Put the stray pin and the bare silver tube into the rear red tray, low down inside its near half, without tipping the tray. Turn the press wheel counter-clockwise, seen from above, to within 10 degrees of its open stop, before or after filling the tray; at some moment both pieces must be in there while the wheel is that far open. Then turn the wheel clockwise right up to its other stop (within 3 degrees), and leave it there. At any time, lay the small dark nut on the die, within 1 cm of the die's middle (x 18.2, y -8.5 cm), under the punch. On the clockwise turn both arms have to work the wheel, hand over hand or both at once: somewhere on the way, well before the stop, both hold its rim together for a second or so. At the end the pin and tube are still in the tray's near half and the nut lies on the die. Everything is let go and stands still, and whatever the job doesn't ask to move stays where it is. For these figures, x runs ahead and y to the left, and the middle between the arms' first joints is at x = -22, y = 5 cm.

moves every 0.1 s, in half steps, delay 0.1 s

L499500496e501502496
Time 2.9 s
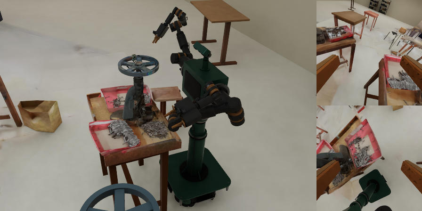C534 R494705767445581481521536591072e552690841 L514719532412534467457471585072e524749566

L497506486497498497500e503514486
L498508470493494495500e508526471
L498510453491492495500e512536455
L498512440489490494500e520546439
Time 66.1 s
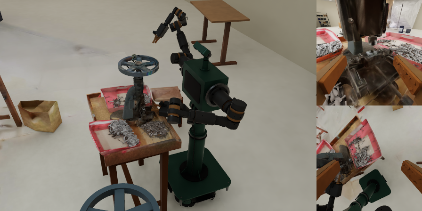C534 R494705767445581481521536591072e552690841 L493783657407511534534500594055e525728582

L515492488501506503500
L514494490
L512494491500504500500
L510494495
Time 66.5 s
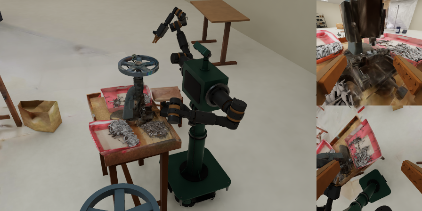C534 R494705767445581481521536591072e552690841 L496781655408510538538500593055e525725579

L512470491500508500500
L514446490500514500500
L505462491499508502500
L499488496
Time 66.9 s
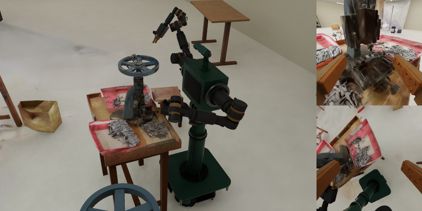C534 R494705767445581481521536591072e552690841 L498774653410509543543499590055e526720575

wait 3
Le500500500
L498496499496500501500e499498496
L496492499493500502500e501496490
L494488498490500503500e502494484
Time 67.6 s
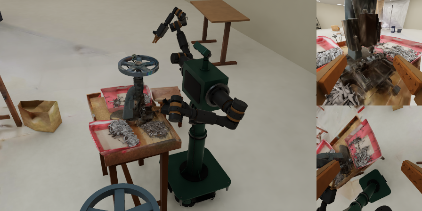C534 R494705767445581481521536591072e552690841 L498774653410510543544503590055e526718573

L493486495486500503500e503492480
L491480495484502503500e503490474
L491476495483502505500e505488468
L490472492481502506500e505488468
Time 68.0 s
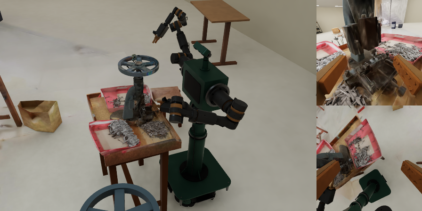C534 R494705767445581481521536591072e552690841 L496770652410513543544515588055e527716568

L491470495478504507500e508486465
L490464492476504508500e510486461
L492460493475506510500e511486457
L492456493475506510500e512484453
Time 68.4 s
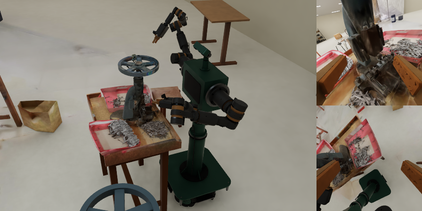C534 R494705767445581481521536591072e552690841 L495763651411515544546534582055e529713560

L494452492473508511500e515484452
L498448493472510513500e518484449
L499444491474510514500e520484450
L501440490473512516500e521486448
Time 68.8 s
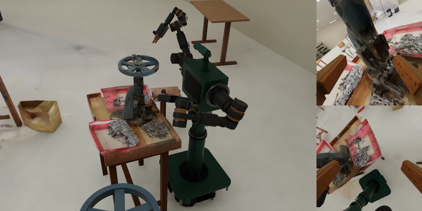C534 R494705767445581481521536591072e552690841 L494753650413516546547555569055e532710550

L504438489472512518500e523486447
L506436489474512520500e524488451
L510434491474512520500e526488452
L512432490473512522500e528488451
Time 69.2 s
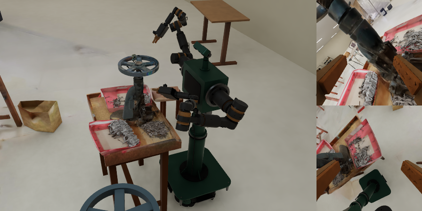C534 R494705767445581481521536591072e552690841 L496740648415515551543575550055e537708539

L517432489475514523500e530490451
L517432487477514524500e531492449
L520432486478512526500e531494454
L524436487478512526500e529494460
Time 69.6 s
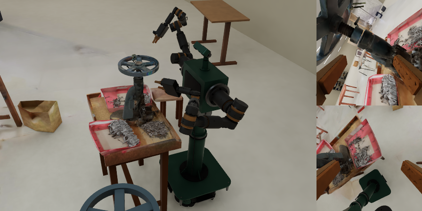C534 R494705767445581481521536591072e552690841 L500726646419510558532590530055e543706530

L525438490478512526500e529496461
L524440487480510525500e528496463
L526446488482510526500e527496467
L525450490483508524500e525498471
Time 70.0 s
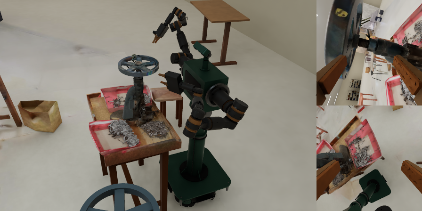C534 R494705767445581481521536591072e552690841 L506714644423504563516598513055e549705522

L523456489486506521500e521498476
L522460491489506519500e521500478
L518466492489504517500e518500481
L515474493491504514500e514500484
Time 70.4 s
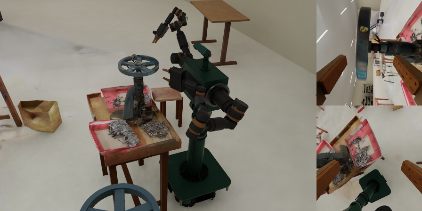C534 R494705767445581481521536591072e552690841 L510706642425499566501600502055e553705517

L510482495495504509500e511500487
L506490496e506500494
L503496499e501500498
hold
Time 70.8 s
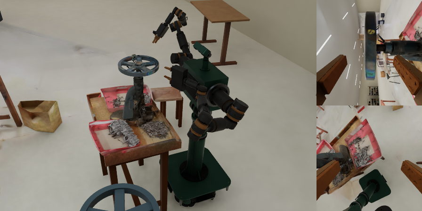C534 R494705767445581481521536591072e552690840 L512703642427498568497600500055e555705516

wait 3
R499496497e499492496
R496486492501504496500e502474484
R493474485503510491500e500446466
R489464473505514487500e496422446
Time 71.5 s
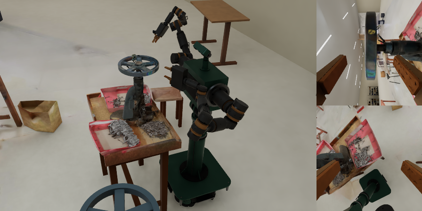C534 R493702765446583484525534590072e552683836 L512703642427498568497600500055e555705515

R485456459507518486500e493406425
R483450441510520484500e488394404
R479450422511518483500e481392383
R475454404511518483500e474396365
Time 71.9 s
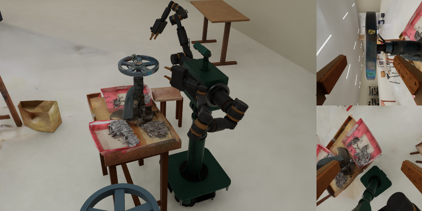C534 R490692754455589495541525588072e549664817 L512703642427498568497600500055e555705515

R477462386510518484500e469408351
R479474369512516485500e464422340
R482488360511512487500e460440333
R488502355509510486500e463460336
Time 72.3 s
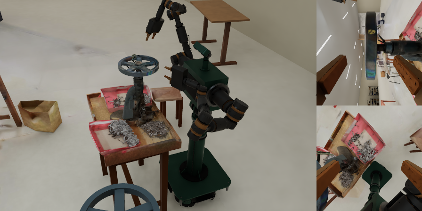C534 R485686727466594506554514583072e543648786 L512703642427498568497600500055e555705515

R496516358508508488500e465476343
R502526365508504490500e469492355
R507530379508502490500e476502372
R510530402505502491500e482508396
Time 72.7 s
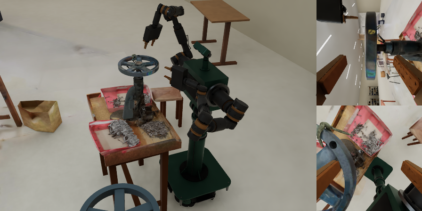C534 R485690700474596513558505581072e536644758 L512703642427498568497600500055e555705515

R509526427505500493500e488510426
R507516458e494508457
R504506484e499502485
hold
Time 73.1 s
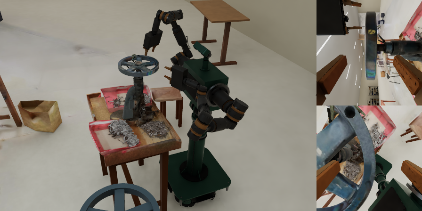C534 R487693689477596515558501581072e534646745 L512703642427498568497600500055e555705515

hold
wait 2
R500512500500500500495
R498524499500500500495
R498528499500500500489
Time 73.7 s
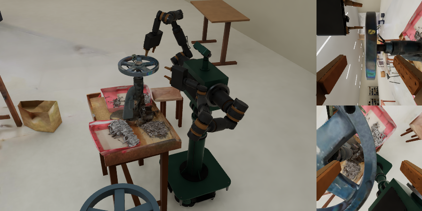C534 R487696689477596515558501582068e534646745 L512703642427498568497600500055e555705515

R500518500500500500489
R499518502500500500489
R500524500500500500489
R500528500500500500489
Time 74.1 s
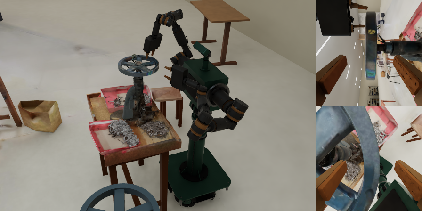C534 R487701689477596515558501582051e534646747 L512703642427498568497600500055e555705515

R499516502500500500490
R499512502500500500494
R500520500
R500518500
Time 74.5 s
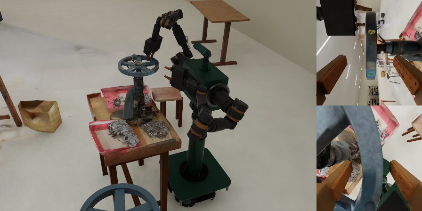C534 R487705689477596514557502582042e534645747 L512703642427498568497600500055e555705515

R499512502
R500504500500502500495
R500500500500500500495
R500500500500500500489
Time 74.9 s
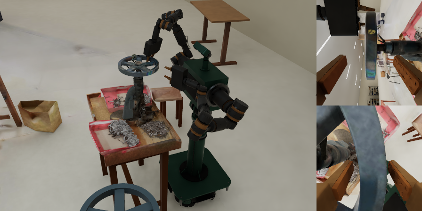C534 R486706689477596514558502581038e534645748 L512703642427498568497600500055e555705515

R500500500500500500489
R500500500500500500489
R500500500500500500489
R500500500500500500489
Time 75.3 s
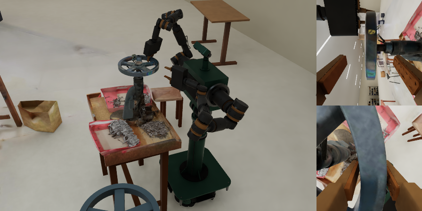C534 R487706689477596515558501582021e534645748 L512703642427498568497600500055e555705515

R500500500500500500489
R500500500500500500489
R500500500500500500495
R500500500500500500495
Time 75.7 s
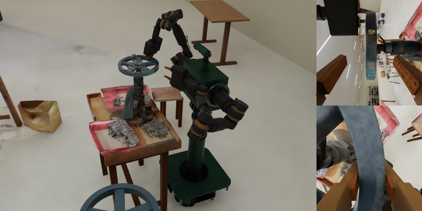C534 R487706689477596515558501581020e534645748 L512703642427498568497600500055e555705515

R494500504500494500495
R487500508500486500505
R481500512500478500500
R476500513500476500500
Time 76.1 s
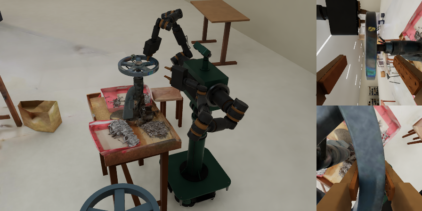C534 R484706691475596513550501587020e533645751 L512703642427498568497600500055e555705515

R481498512500480500500
R480500510502480501500
R476500508502476501500
R480500508500480500500
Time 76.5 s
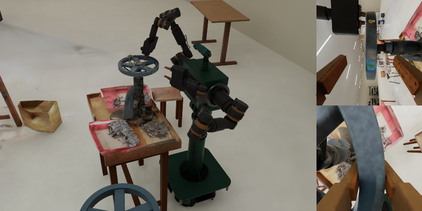C534 R479706693473596509535501594020e529645756 L512703642427498568497600500055e555705515

R478500507501480498500
R474498508500476500500
R478500507500478500500e497500514
R479500505500480500500e499500510
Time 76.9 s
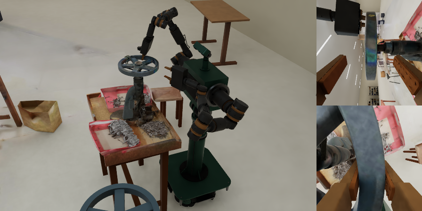C534 R474706694472596504519501598020e525646760 L512703642427498568497600500055e555705515

R475498504502476501500
R478500503503478499500
R478500501501480498500
R475500499500476500500
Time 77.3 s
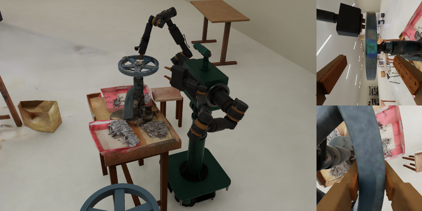C534 R469706694472596501504500600020e522647762 L512703642427498568497600500055e555705515

R477500500500478500500
R477500498500478500500e492502504
R475500498500476500500e493502502
R477498498502478501500
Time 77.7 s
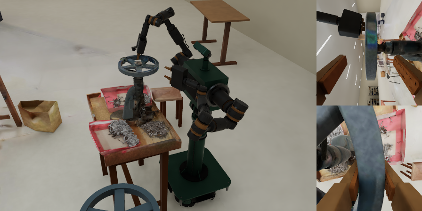C534 R464705694472596495486501599020e518648764 L512703642427498568497600500055e555705515

R478500496503480499500
R475500493501476498500
R479500494500478500500
R479500493500478500500e493502495
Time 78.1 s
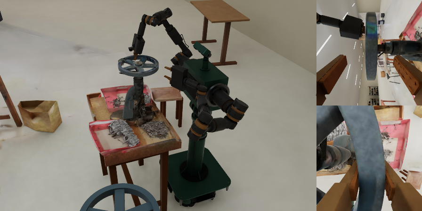C534 R459705692473596491470500595020e515649764 L512703642427498568497600500055e555705515

R477500492500476500500e493502491
R479500493502478501500
R482500491503480499500
R483500489502480501500
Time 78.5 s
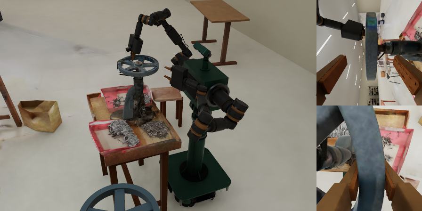C534 R455705691475596488456500590020e512650764 L512703642427498568497600500055e555705515

R484500490500482500500
R487500493500484500500
R487500493500484500500
R490500492502486501500e493504491
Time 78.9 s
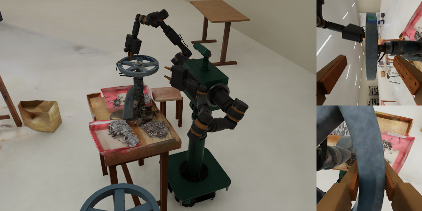C534 R452705689476596485446500584020e508652763 L512703642427498568497600500055e555705515

R490500492502486501500e493502489
R492500493501488498500
R493500495501490498500
R493500495502492501500
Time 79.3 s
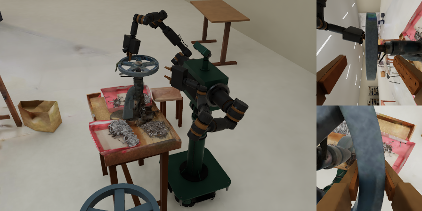C534 R450705687477596484439499579021e506653762 L512703642427498568497600500055e555705515

R495500496502492501500
R495500496500492500500
R495500496500492500500
R495502496500492500500
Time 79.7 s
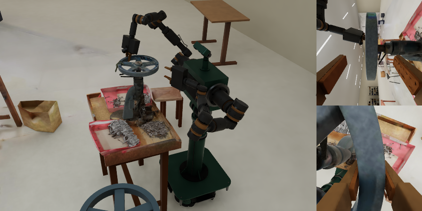C534 R449705686478596483435499576021e505653761 L512703642427498568497600500055e555705515

R495500496500494500500
R497500497502494501500
R497500497502494501500
hold
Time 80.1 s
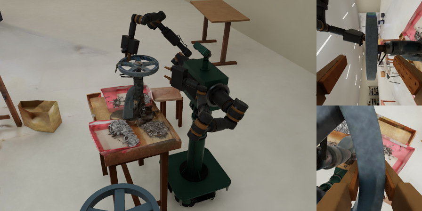C534 R448705686479596482433499574020e504654761 L512703642427498568497600500055e555705515

R497500497500494500500
R497500497500494500500
R497500497500494500500
R497500497
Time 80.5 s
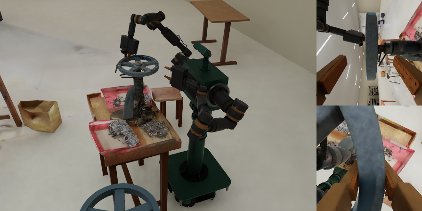C534 R447705685479596481430499572020e503655760 L512703642427498568497600500055e555705515

R497500497500494500500
R496502499500494500500
R497500497502494501500
hold
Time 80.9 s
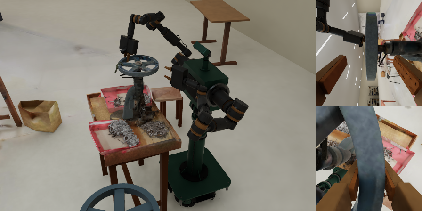C534 R446705684480596481428499569020e502655760 L512703642427498568497600500055e555705515

hold
hold
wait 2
R506502508498504499500 L491500507497500501500
R510502514498510499500 L482500515
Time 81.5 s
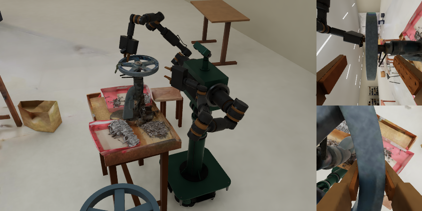C534 R446705684479596480428499570020e502655760 L511703642426498568497600500055e554705516

R509500512500510500500 L485500512
R512500513500514500500 L488500510
R517500517500522500500 L486500514
R517500517500520500500 L487500512
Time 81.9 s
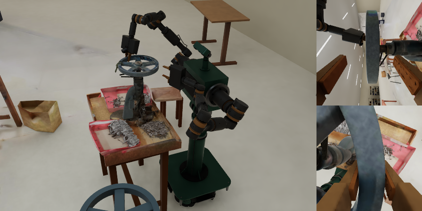C534 R449705687478596483438500578021e505653763 L508702644426498568496600499055e553704518

R518500515500520500500 L487500512
R522500516500524500500 L485500514
R519500513500520500500 L487500512
R519500513500520500500 L488500510
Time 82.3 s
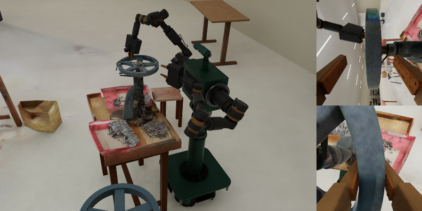C534 R453705690476596486451500587021e510651764 L505702647426498568496600499055e550704521

R523500513500524500500 L487500512
R521502512500522500500 L490502511
R520502509500522500500 L490502511
R524500509500524500500e538488490 L488500510
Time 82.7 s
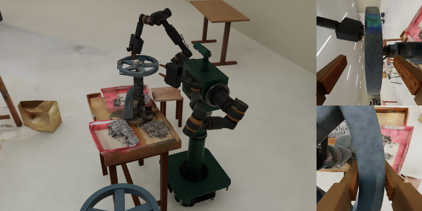C534 R458705692474596490465501594021e516649764 L503702649426498568496600499055e549704523

R522500510500522500500e535488491 L490500509
R521500507500522500500 L490500509
R525500507500524500500 L490500511
R523500506500520500500 L490500509
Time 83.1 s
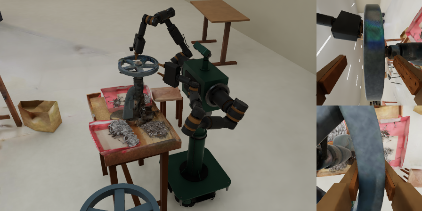C534 R463705694473596494482501598021e522647762 L501702651426498568496600499055e547704525

R522500504500520500500 L491500507
R526502503500524500500 L491500507
R523500502500522500500 L493500508
R523500502500522500500 L494500506
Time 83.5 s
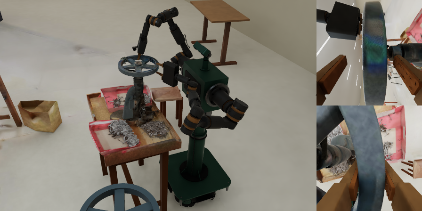C534 R468706694473596499498501600021e528646760 L499702653426498568496600499055e546704526

R525502501500524500500 L494502506
R523500500500522500500 L494502506
R522500497500522500500 L496500505
R525500496500524500500 L497500503
